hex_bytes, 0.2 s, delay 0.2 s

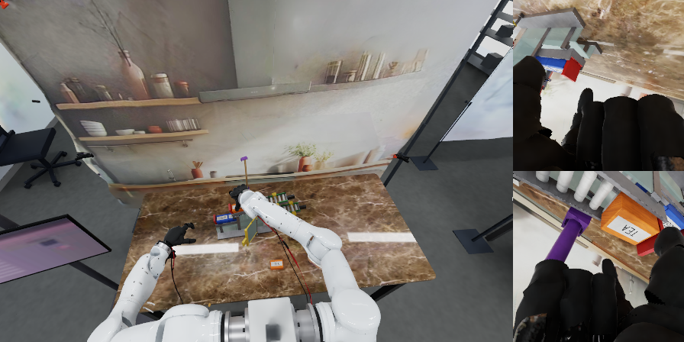R -107 989 656, -36 93 -5, 14 0 -99, 61, tips -13 -101 214, 0 -185 202, -24 -127 100, -12 -129 91, 9 -120 82. L -354 1092 525, 79 58 20, -25 0 97, 55, tips -41 110 206, -24 174 201, -28 125 101, -16 122 93, 2 118 86. Camera 1237, -2 75 66, 100 2 0

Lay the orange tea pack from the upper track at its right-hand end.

8058038037FB80480360F8008008008008008008008008008008008008008008008008008008008008006F6800800800800800800800800800800800800800800800
